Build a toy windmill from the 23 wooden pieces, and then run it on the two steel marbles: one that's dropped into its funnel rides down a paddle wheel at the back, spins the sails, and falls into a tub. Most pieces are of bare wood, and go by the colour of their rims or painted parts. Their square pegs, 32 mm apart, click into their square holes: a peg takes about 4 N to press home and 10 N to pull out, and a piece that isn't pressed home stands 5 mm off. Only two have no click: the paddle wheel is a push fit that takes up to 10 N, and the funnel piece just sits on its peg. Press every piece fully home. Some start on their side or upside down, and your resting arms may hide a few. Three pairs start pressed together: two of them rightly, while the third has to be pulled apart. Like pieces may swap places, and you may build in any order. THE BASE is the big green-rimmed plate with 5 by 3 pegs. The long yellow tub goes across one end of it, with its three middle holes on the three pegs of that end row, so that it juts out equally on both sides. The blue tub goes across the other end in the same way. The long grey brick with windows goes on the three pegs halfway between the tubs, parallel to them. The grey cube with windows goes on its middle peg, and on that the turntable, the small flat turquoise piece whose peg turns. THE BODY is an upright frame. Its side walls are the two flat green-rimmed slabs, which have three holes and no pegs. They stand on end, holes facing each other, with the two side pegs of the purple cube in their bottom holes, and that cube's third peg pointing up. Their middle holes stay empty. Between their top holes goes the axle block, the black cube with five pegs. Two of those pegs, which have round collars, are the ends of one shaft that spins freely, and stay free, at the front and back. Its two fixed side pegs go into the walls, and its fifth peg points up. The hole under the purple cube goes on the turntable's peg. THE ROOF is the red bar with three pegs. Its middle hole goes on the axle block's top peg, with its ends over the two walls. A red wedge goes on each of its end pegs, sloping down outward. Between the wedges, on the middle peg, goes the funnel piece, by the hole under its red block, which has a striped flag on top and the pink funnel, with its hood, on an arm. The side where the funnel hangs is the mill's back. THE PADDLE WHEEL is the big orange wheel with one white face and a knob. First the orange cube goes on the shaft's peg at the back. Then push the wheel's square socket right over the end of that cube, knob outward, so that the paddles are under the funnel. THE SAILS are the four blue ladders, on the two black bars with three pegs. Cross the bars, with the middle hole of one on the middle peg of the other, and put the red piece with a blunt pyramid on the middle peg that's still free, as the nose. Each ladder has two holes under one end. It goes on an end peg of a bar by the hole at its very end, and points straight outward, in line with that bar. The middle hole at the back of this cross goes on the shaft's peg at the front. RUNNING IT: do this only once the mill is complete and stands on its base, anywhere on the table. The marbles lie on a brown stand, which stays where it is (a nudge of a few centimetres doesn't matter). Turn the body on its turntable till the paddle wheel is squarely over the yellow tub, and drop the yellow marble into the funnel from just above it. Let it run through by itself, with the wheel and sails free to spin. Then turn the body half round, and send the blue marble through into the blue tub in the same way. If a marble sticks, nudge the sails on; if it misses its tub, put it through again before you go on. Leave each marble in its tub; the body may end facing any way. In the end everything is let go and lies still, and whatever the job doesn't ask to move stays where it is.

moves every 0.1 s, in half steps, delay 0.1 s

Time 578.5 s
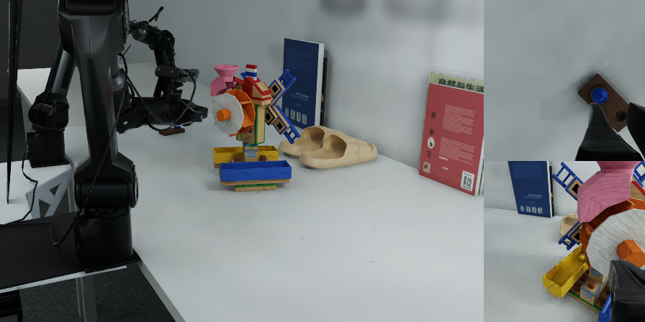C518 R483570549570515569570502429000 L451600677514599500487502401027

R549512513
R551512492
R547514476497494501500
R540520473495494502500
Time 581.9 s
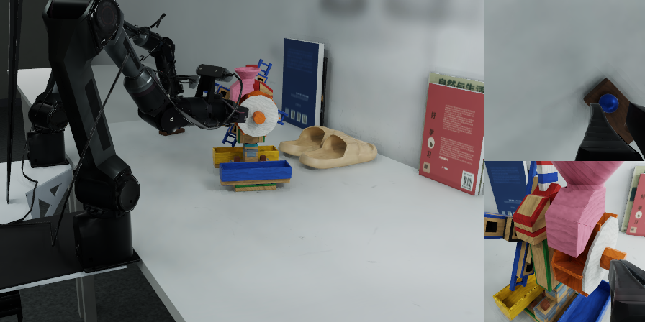C518 R503567539570515570570502429000 L451606678515599502488503401027

R477466469 L508526493
R483478476 L508520493
R486480484 L506518492
R486478488 L506516492
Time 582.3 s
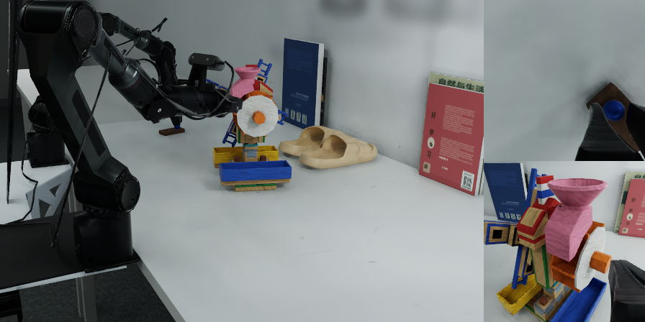C518 R500562534571517568569501428000 L452609678515599502488504401027

R485476490502498501500 L506516492
R487478489 L505516494
R488484492 L505514494
R488484492502498501500 L504514493
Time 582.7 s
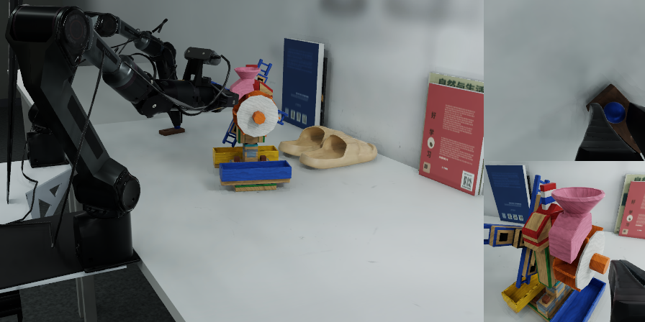C518 R498559533571517569570501428000 L452609678515599502488503401027

R487484494 L504514493
R487482494504496502500 L504514493
R491486496 L503510495
R493492496 L502506496
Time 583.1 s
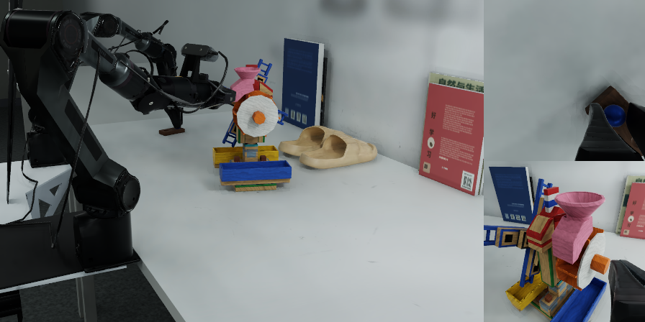C518 R496557533569517570571502430000 L452611677514599501487503401027

R496492498 L501502498500500500472
R497492496 L501500498500500500472
R497492496 L500500500500500500481
R497492496 L500500500500500500481
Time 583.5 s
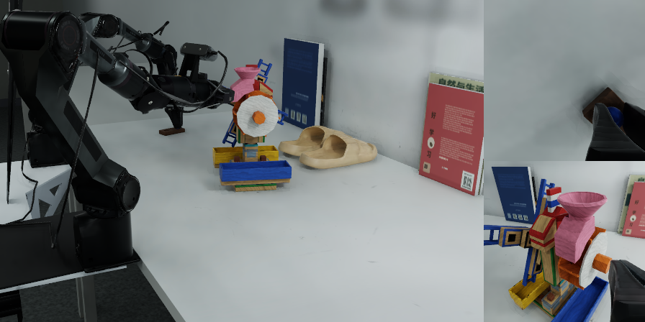C518 R496557532569517570571503430000 L452611677514599501487503401019

R498496499 L500500500500500500481
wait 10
L503484495
L504468488501502498490
L513456464503504495490
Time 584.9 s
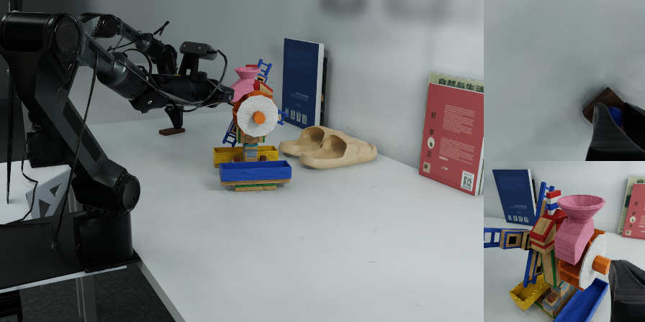C518 R496557532569516570571503430000 L453611677514599501487503401019

L519444443505506489490
L516454450503504490490
L518456446504504488490
L519456443504504487490
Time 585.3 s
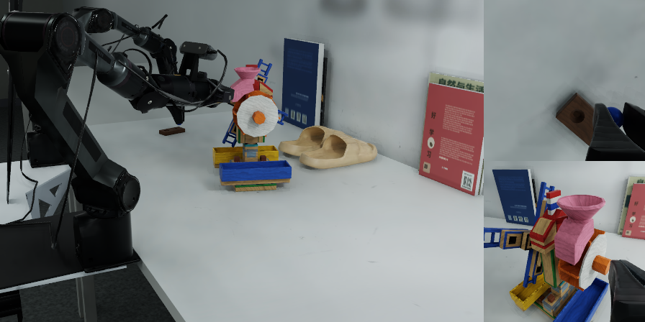C518 R496557532569516570571503430000 L455605669518598501483504402019

L523452431505504485490
L519460452504502487490
L525460454504502487490
L534456450505504485490
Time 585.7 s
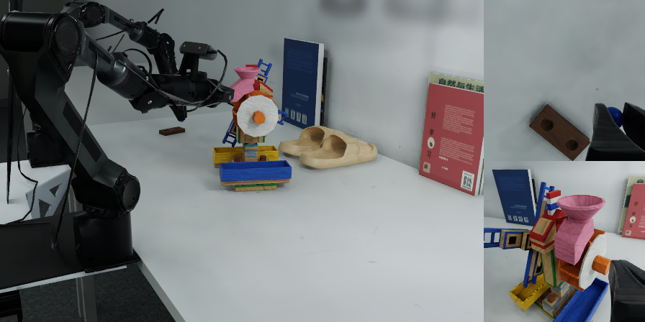C518 R496557532569516570571503430000 L458600659523597502479507402019

L541450440504504482490
L534458454503502484490
L533456456503502484490
L537454451502504483490
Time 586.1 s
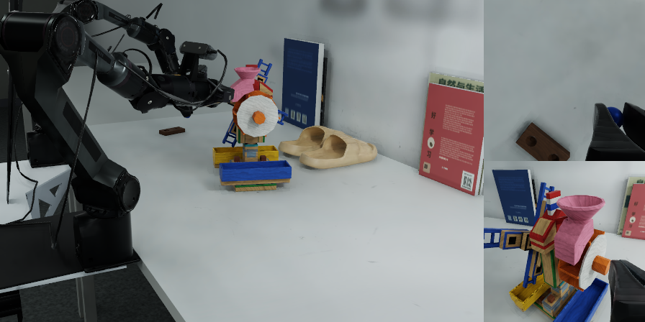C518 R496557532569516570571503430000 L464594650530595503476510403019

L544448442503506481490
L535456457501504485490
L535454457501502485490
L537452451500504482490
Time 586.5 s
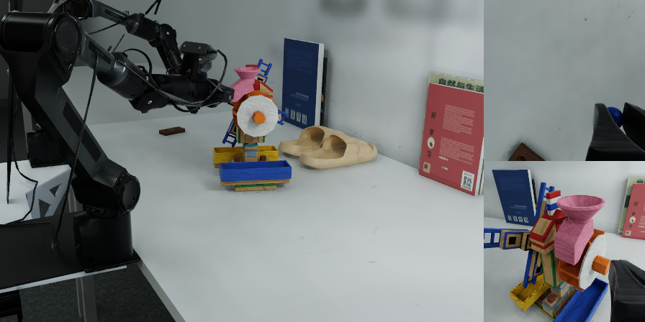C518 R496557532569516570571503430000 L470589640537593501472513405019

L544444442499504479490
L535450457500502482490
L540440442498504481490
L551426423496508476490
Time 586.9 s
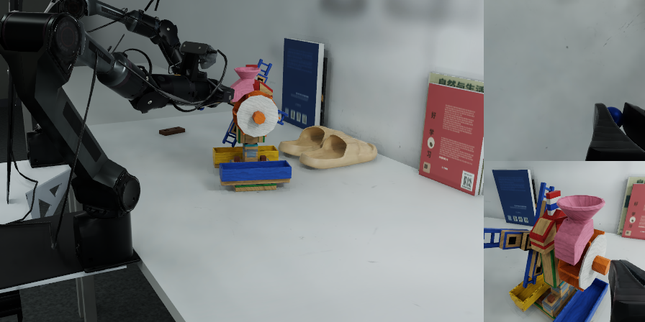C518 R496557532569516570571503430000 L476583631544590499469514406019

L559410402494512471490
L560400396494512468490
L555398393491512469490
L549398391488512470490
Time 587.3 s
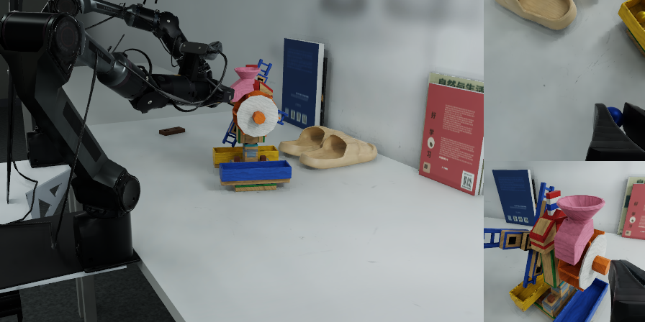C518 R496557532569516570571503430000 L484574616553584493463515408019

L543398390486512471490
L540396388485512472490
L537394389485512472490
L533394387484512474490
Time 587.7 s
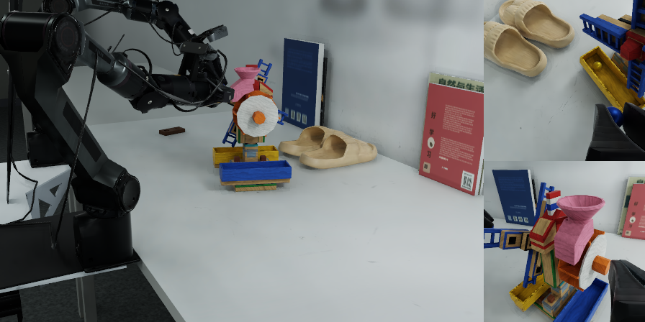C518 R496557532569516570571503430000 L491559594563575480456513411019

L531396388481512475490
L532398386480512477490
L533414402483510480490
L533428416485508486490
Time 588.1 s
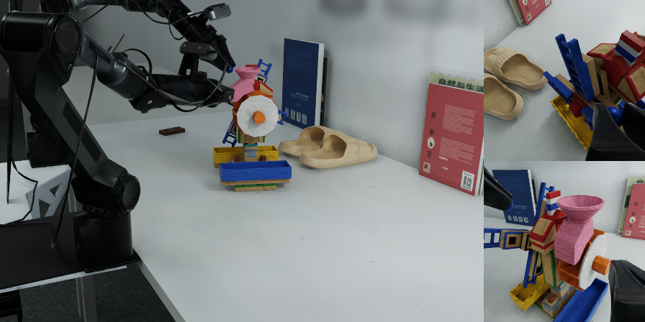C518 R496557532569516570571503430000 L495546577568567470451512414019

L532438426487508487490
L522454451489504490490
L521456448489504490490
L524454443488506492490
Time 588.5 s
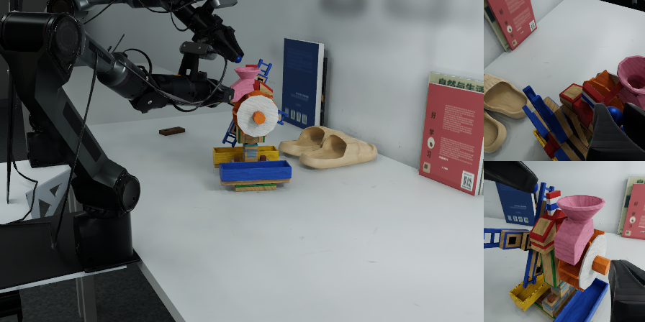C518 R496557532569516570571503430000 L500539564570561462446509416019

L525452436487506491490
L519458447488504492490
L513470455490504493490
L512476461492504494490
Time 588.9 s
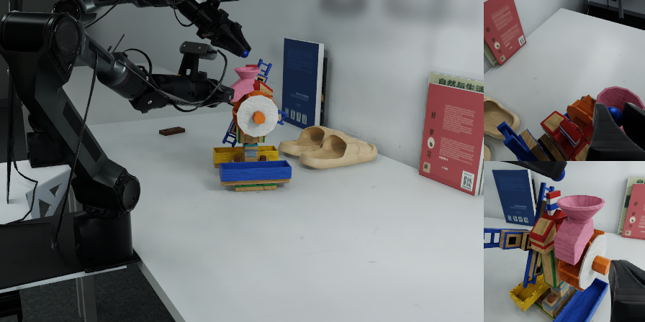C518 R496557532569516570571503430000 L503535554570557456443507418019

L511478468492502494490
L511478472492502494490
L509476478492500494490
L507476486495498493490
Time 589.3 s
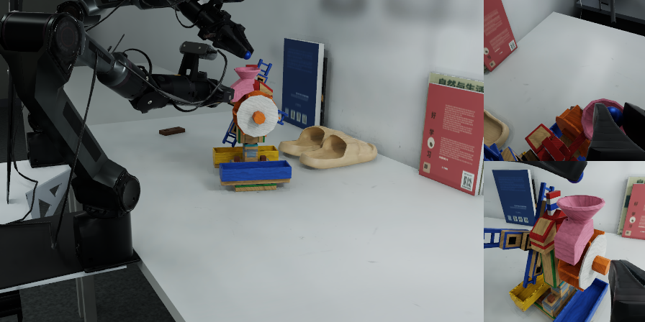C518 R496557532569516570571503430000 L505535549569556453441505419019

L505482494495498493490
L507488499496498494490
L505496503497498496490
L504500502
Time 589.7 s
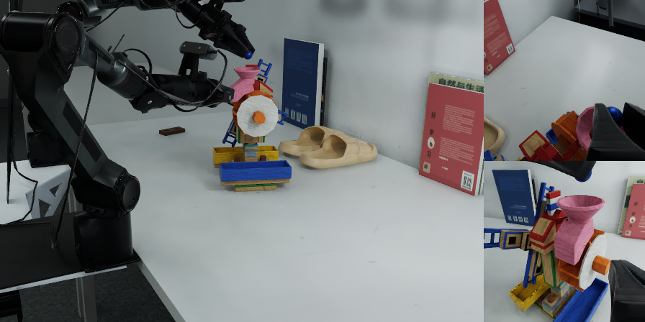C518 R496557532569516570571503430000 L505535547570554453441505419019

L503498504
L503492504
L503488504498498495490
L503486504498498495490
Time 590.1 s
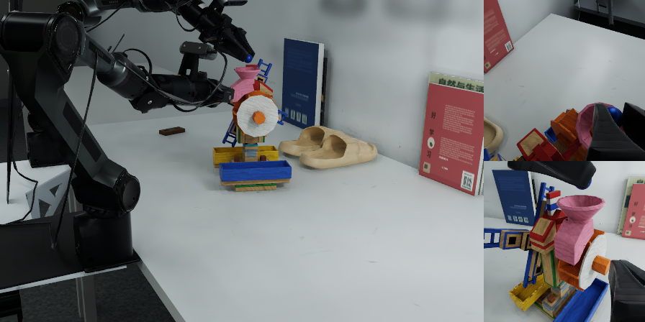C518 R496557532569516570571503430000 L505537547569555453441504419019

L503484504498498495490
L501484503
L501488503
L499488502
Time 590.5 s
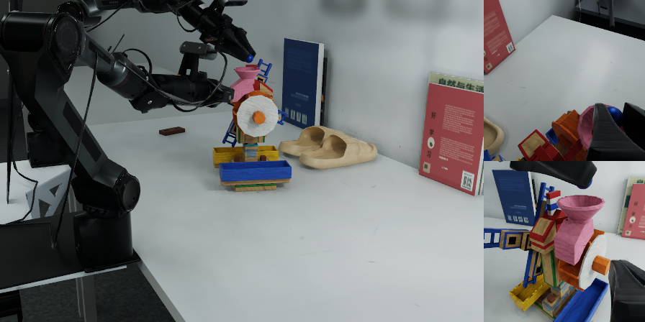C518 R496557532569516570571503430000 L506537548570554453442504419019

L499490502
L499492502
L499494502
L499496502
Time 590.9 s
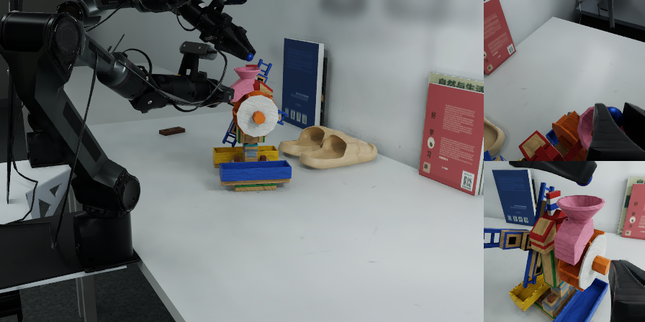C518 R496557532569516570571503430000 L505536548570553453442505419019

hold
hold
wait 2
R500500500500500500540 L499508502
R500500500500500500540 L496516503
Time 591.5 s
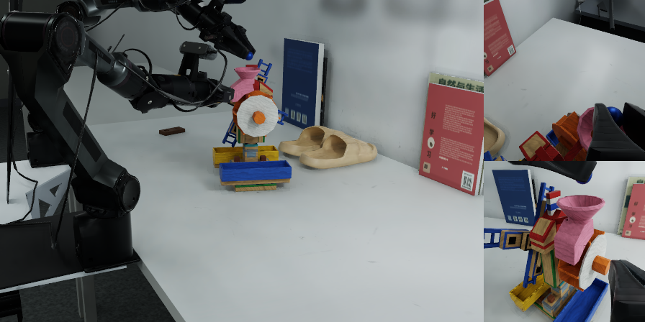C518 R496557532569516570571503430011 L505535548571553453442505419019

R500500500500500500540 L497520501
R500500500500500500529 L499520502
R500500500500500500515 L499514502500500500515
R500500500500500500505 L499510502500500500515
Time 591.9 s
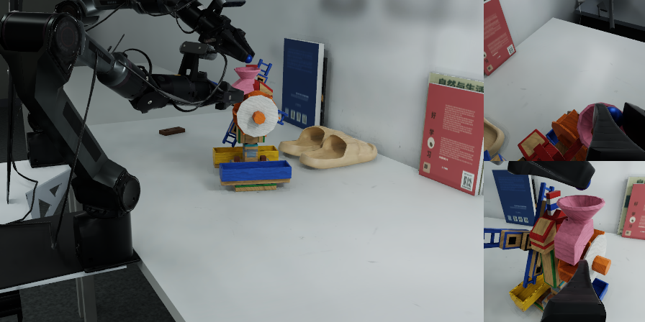C518 R496557532569516570571503430057 L505537548571552453442505419019

L500506500500500500512
L500508500
L499512502
L499512502
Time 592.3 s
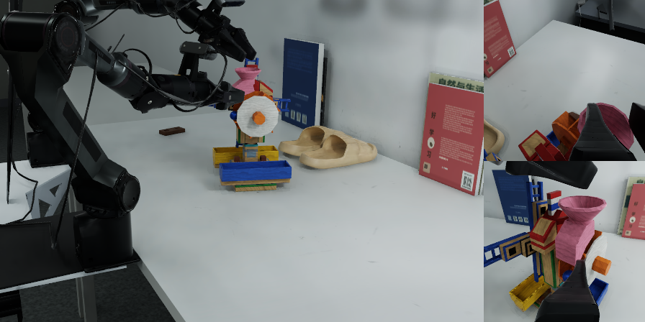C518 R496557532569516570571503430060 L505537548571551452442505419032

L500508500
hold
L493492505
L486484511
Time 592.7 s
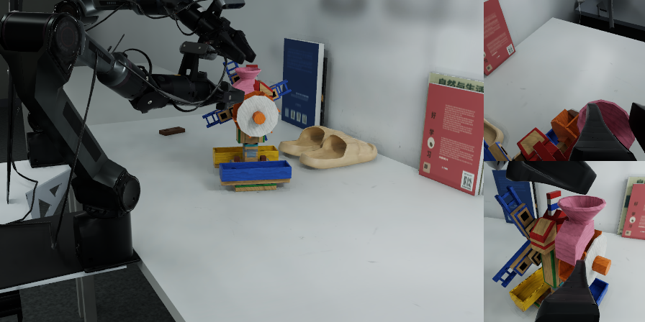C518 R496557532569516570571503430060 L505538548571552452442505419032

L471472517
L461464525
L455464529
L455470527
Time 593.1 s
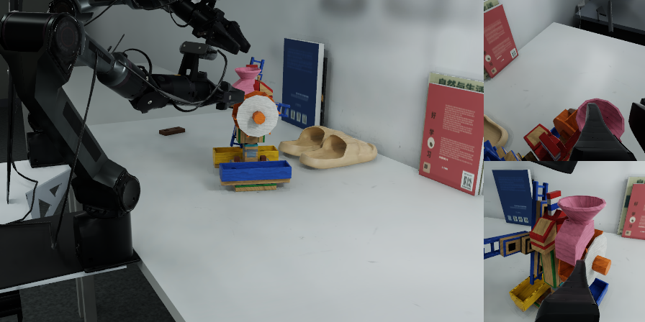C518 R496557532569516570571503430060 L500531551572550452442506419032

L462478523502502505500
L475490514502502505500
L479496512502502505500
L479494512
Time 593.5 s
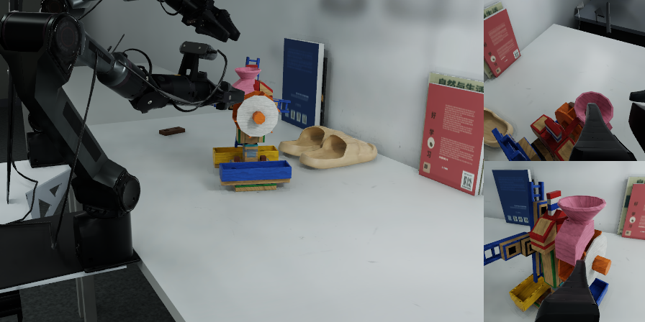C518 R496557532569516570571503430060 L495527554572551452442506419032

L479492512
L479494510
L482496509
L483498507
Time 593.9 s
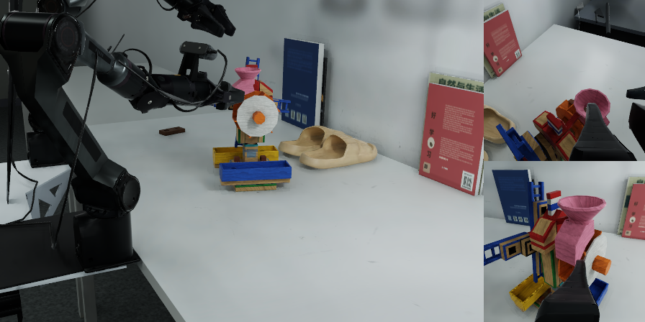C518 R496557532569516570571503430060 L493524556572550452442507419032

L483498507
L486498506
L489502504
L493504501
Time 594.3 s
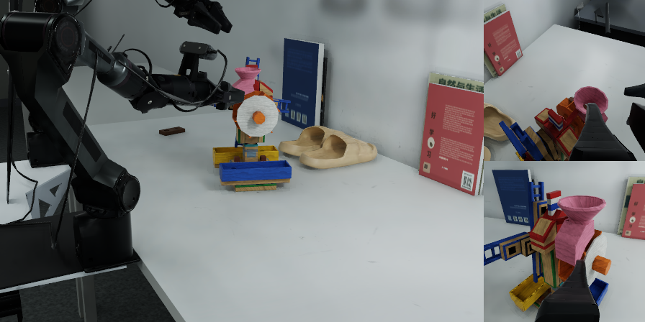C518 R496557532569516570571503430060 L491523557572551452442507419032

L494506499
L496506500
L496506500
L496506500
L496504498
